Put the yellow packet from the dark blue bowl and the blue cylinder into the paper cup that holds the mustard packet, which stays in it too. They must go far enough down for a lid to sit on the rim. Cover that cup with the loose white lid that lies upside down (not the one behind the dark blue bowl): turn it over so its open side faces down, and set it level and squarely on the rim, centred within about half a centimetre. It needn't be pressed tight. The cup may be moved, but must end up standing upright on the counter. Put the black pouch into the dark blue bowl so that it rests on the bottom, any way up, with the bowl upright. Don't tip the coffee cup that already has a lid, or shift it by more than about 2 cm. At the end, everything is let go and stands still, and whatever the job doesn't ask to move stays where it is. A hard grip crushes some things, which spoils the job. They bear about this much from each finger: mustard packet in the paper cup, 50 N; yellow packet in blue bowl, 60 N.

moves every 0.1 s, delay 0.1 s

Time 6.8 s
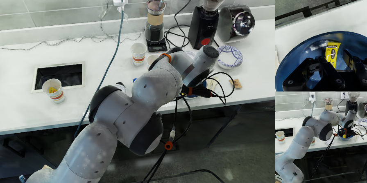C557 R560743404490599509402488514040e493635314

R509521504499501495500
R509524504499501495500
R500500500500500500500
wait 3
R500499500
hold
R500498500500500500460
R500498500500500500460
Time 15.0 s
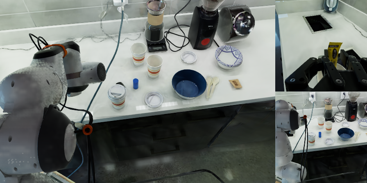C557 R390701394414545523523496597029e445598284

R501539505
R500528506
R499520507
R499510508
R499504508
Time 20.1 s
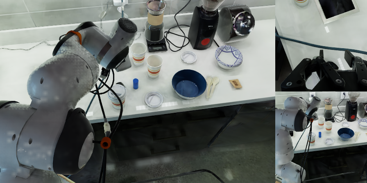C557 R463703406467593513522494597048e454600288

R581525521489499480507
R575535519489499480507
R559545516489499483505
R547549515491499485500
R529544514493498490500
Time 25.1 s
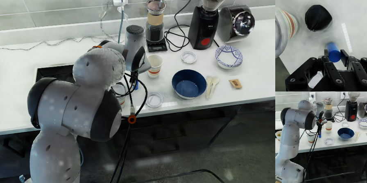C557 R497732412499600498520502598029e465613309

R502506504500500500471
R501506503
R501506502
R501506502
R501506502
R501506502
R501506502
R501506502
R501506502
R501506502
R501506502
R501506502
R501506502
R501498502
R501490502
R496468501499500499490
R492446500499500498490
R481425496498500496490
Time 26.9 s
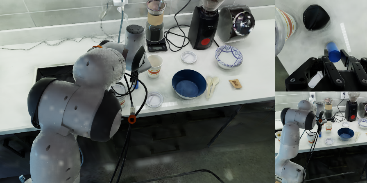C557 R497731413500600500520500598029e465613309

R472411491497501495490
R457415486496501495490
R448426482496502495490
R435450478496502495490
R427469474496502494490
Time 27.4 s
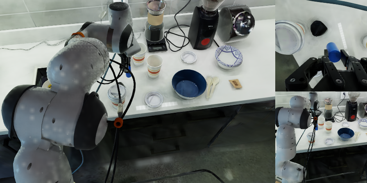C557 R485705413505600499519500598029e457605300

R421485470496502494490
R418492467496502494490
R419492466496502494490
R420491465496503493490
R422490466496503493490
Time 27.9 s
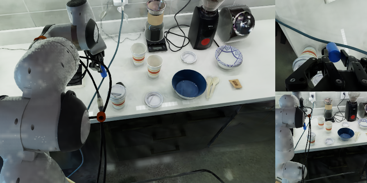C557 R454702409511599497518501598029e448602295

R423489467497503493490
R424490468497502493490
R425491469497502492490
R428491470497503492490
R429492473497503493490
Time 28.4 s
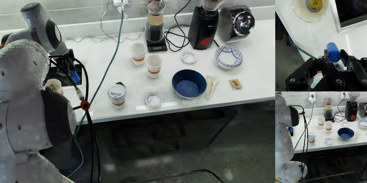C557 R422702401517598495518502598029e442601293

R439492479497503494490
R448492485497503494490
R465492492497503495490
R477492496498503496490
R489492498498503497490
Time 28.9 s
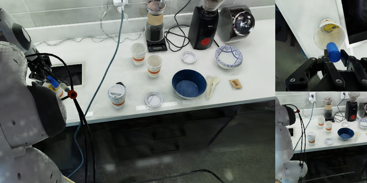C557 R400702394523597494519502598029e437602295

R496491499498502498490
R499490498498502498490
R499490497498502498490
R500489496498502498490
R500490496498502498490
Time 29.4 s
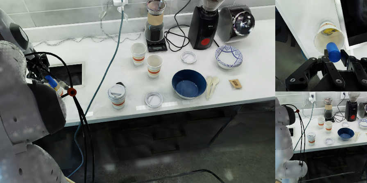C557 R398703395523597493519502598029e436603296

R499491497
R499494498
R499498499
hold
hold
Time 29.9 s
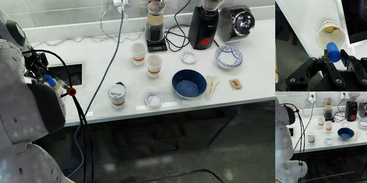C557 R398700394524597491521503598029e436603296

hold
hold
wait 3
R501505500
R501511500
R502526500
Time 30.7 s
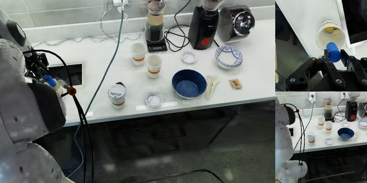C557 R398701394525597491521504598029e436603297

R501539500
R501548501
R500551500
R500544500
R501536500
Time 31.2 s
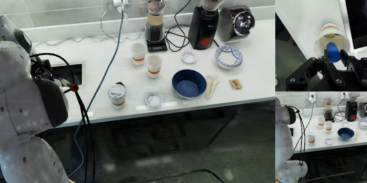C557 R398713394525596489521505598029e436606302

R501525500
R502518500
R502511500
R502507500
R502505500503500501514
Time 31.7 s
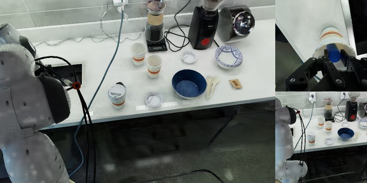C557 R397721394525596489521506598029e436608305

R502505500503500501506
R503504498502500501506
R503501497
R502498497
R501496497
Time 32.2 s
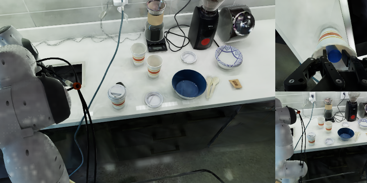C557 R398723395524597491521504598035e436607305

R500496498
R499498498
hold
hold
hold
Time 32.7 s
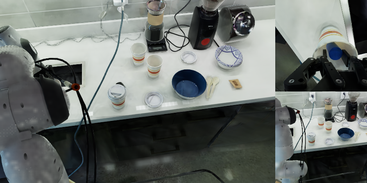C557 R398721394525597492521503598035e436607303

hold
hold
R498501501
R498501501
R498501501
R498501501
R498501501
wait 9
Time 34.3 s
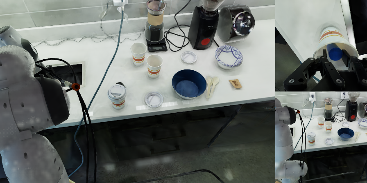C557 R398722394524597491522504598035e436607304

hold
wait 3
R501491499
R501482499500499500500
R512467501499494503500
R525454501499489506500
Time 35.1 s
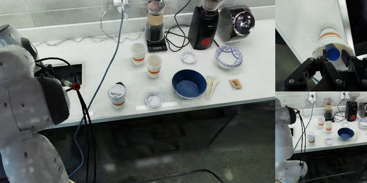C557 R397721395523597492520504598035e436606303

R549450504498484510500
R569452506498480512500
R583460505498478513500
R588469503498478513500
R587479502498477513510
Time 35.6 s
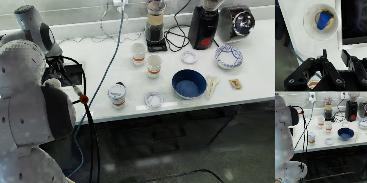C557 R412706401510599494500507600035e441602296

R584485502498477513510
R582492503497477514517
R581496505497477514510
R580497509496476515517
R580499513496476515510
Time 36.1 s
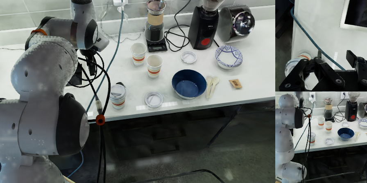C557 R446699405493600493469504595055e449601293

R574510516496476516518
R568521517495477516510
R554540515495477516519
R542554513495478516510
R527557510495481514509
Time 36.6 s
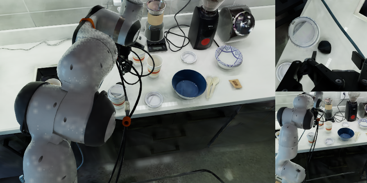C557 R477705409476596486439496579080e463610306

R518554507496484512500
R507538504497489508500
R500523501498494505500
R497506499498497503500
R498497499
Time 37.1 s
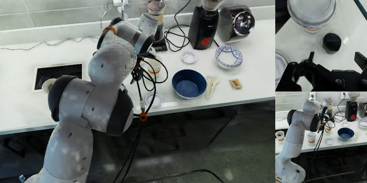C557 R483725411467592478427490568084e472622317

R499493499
R499493497
R499495496
R499496496
R500497496
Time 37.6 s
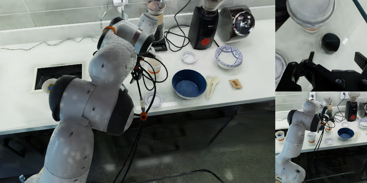C557 R482724411467592478426489567084e472623318

R501498498
R502499498
hold
hold
hold
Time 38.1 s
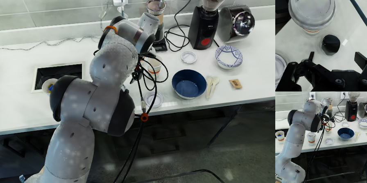C557 R482723410466591477427489567084e472623317

hold
hold
hold
hold
hold
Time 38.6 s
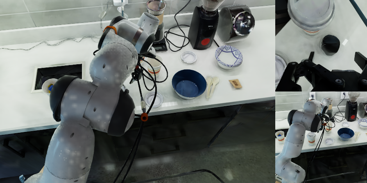C557 R482723410466591477427489568084e472623317

hold
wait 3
R497506499501500498500
R494512497502501496500
R489525493504501493500
R485536489507501490500
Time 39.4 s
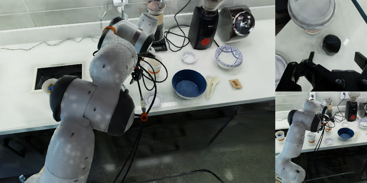C557 R482725411467592477427491568084e472623317

R484539485507501490500
R486536482506500490500
R490527482505500492500
R495520484504501494500
R498511486503501496500
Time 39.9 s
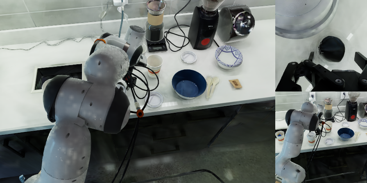C557 R476740409476595482426494567084e469621317

R501506488503501497500
R502501490502501497460
R503499491502501498460
R503497492502501498460
R503497492502501498460
